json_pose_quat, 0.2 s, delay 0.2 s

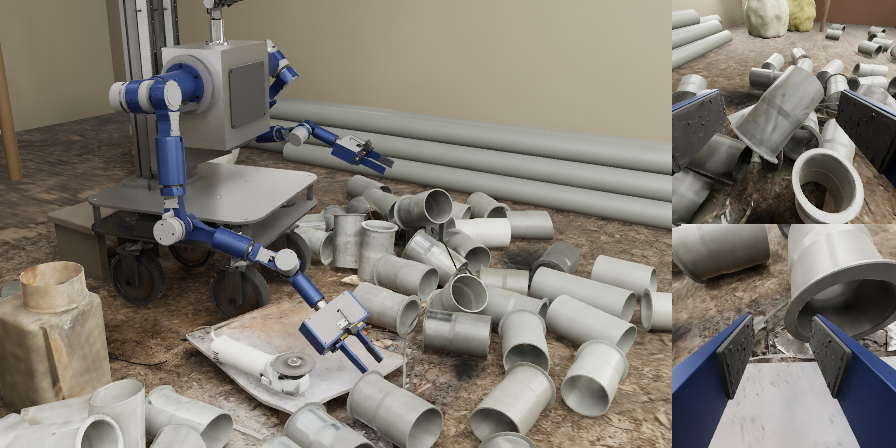R 587 -387 105, 78 -23 -58, -42 -88 -23, 43. L 386 394 366, 93 -1 -36, 0 -100 3, 86. Camera 999 -1733 967, -33 88 -34, 94 35 0
{"right": {"position": [0.587, -0.387, 0.105], "rotation": [0.000, 0.854, -0.247, 0.458], "gripper": 0.043}, "left": {"position": [0.386, 0.394, 0.366], "rotation": [0.013, 0.826, 0.008, 0.564], "gripper": 0.086}}

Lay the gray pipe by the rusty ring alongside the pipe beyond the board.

{"right": {"position": [0.562, -0.381, 0.136], "rotation": [0.003, 0.855, -0.246, 0.457]}, "left": {"rotation": [0.013, 0.826, 0.007, 0.564]}}
